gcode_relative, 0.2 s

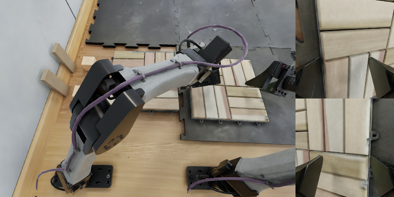R 338 -432 69, 67 31 -67, -3 -90 -44, 87. L 348 -203 65, 47 -35 -81, -2 -92 39, 87. Camera 58 3 560, 40 1 -92, 1 -100 -1

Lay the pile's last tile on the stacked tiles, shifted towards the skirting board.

T1 G91 G1 X-0.2 Y1.9 Z0.2 A0.6 B0.1 C0.2 S87.0
T2 G91 G1 X-0.1 Y-1.6 Z2.2 A-0.5 B0.0 C-0.1 S86.8
